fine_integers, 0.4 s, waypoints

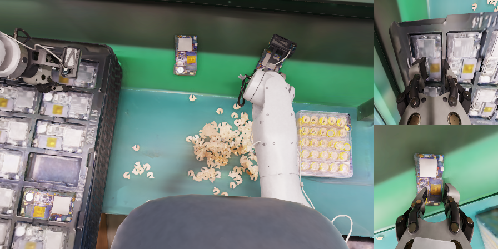R 565 -193 11, 48 -18 -86, -37 -93 -1, 39. L 467 351 153, 10 -41 -90, -99 4 -13, 39. Camera 187 22 1028, 21 2 -98, 8 -100 0
56534,-19273,1056,28918,-5566,8050,3887,46740,35082,15251,19646,-20949,5601,3928

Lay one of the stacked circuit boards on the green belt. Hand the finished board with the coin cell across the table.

56560,-19400,984,28903,-5480,8033,0,46697,35171,15132,19675,-20897,5536,0
